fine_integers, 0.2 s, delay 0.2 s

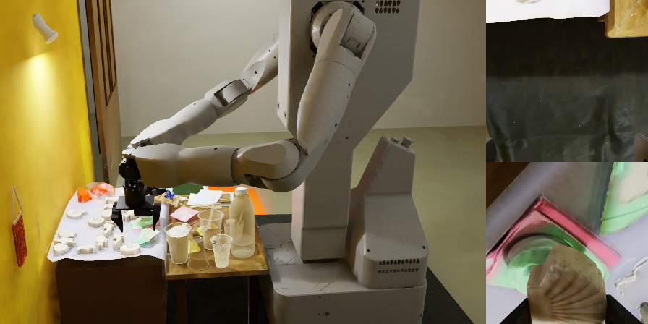R 607 -126 111, -1 -1 -100, 67 74 -1, 46. L 594 209 202, -1 -17 -98, -100 5 0, 89. Base. Camera 450 1697 940, -10 -93 -34, -99 11 0
60682,-12644,11066,-11251,-29278,118,4628,59390,20889,20198,20773,-21803,1825,8944,0,0,0

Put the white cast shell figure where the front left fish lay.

64918,-10091,11226,-12326,-28850,145,3600,59408,20893,20203,20773,-21803,1825,8971,0,0,-5
